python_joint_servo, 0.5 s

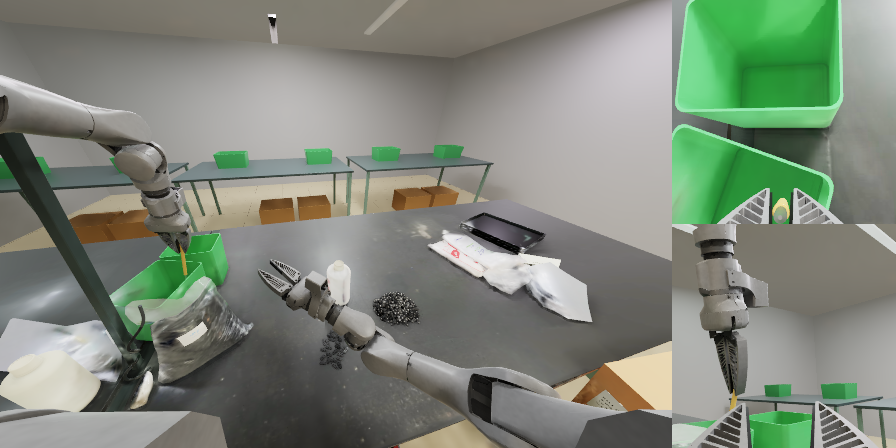R joints -51 -16 -63 -70 32 37 14, 366 244 262, 46 85 25, 88 -47 -2, 43. L joints -58 48 156 -60 -136 61 17, 441 564 281, 20 23 -95, 24 -95 -18, 12. Base. Camera -107 28 693, 87 0 -49, 0 -100 1
right.servo_j([-0.889, -0.279, -1.095, -1.217, 0.551, 0.643, 0.244])
right.gripper.move(0.043)
left.servo_j([-1.016, 0.844, 2.718, -1.044, -2.377, 1.063, 0.300])
left.gripper.move(0.012)
base.move(0.000, 0.000, 0.000)

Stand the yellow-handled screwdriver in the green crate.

right.gripper.move(0.044)
left.servo_j([-0.936, 0.891, 2.692, -1.066, -2.336, 0.990, 0.296])
left.gripper.move(0.000)
